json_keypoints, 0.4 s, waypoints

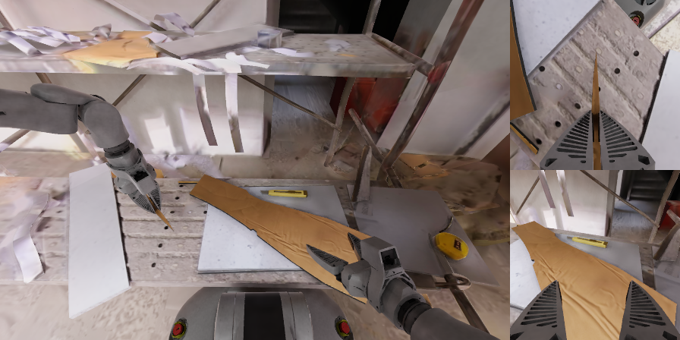R 313 -192 79, 79 21 -58, 26 -97 0, 119. L 442 344 65, -4 -5 -100, -73 68 0, 9. Base. Camera 50 23 630, 71 -1 -71, -1 -100 0
{"right": {"points": [217.8, -217.2, 148.2, 294.7, -124.8, 79.2, 330.5, -258.9, 79.2]}, "left": {"points": [447.2, 350.2, 184.6, 431.5, 354.3, 64.8, 452.8, 334.5, 64.9]}, "base": [0.0, 0.0, 0.000]}

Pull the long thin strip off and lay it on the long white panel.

{"right": {"points": [217.8, -217.1, 148.2, 294.7, -124.8, 79.2, 330.5, -258.8, 79.2]}, "left": {"points": [434.8, 494.3, 180.0, 421.8, 498.5, 60.2, 437.0, 479.3, 60.4]}}
